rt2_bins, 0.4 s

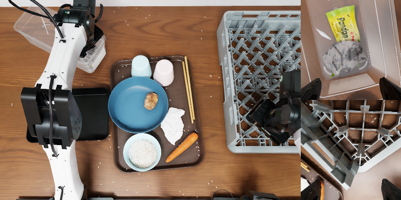R 234 -271 167, 18 1 -98, -68 -73 -13, 61. L 520 254 128, 33 22 -92, 77 -62 13, 58. Camera 49 30 889, 33 1 -94, 0 -100 -1

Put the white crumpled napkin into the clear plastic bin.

0 128 128 128 128 128 128 97 96 96 129 134 128 113 106
